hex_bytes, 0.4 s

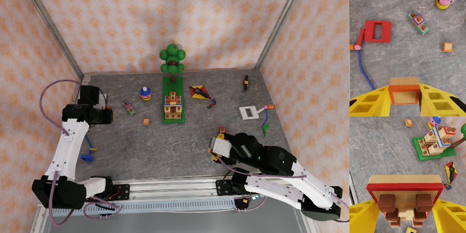R 177 730 302, -51 68 53, 28 -45 85, 63. L -309 734 444, -3 88 47, 100 2 4, 31. Camera 956, 0 85 52, 100 0 0

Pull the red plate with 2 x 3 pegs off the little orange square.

8A87EC96596C5CA6E3C507C87DB7FE7E57C47E6FFF
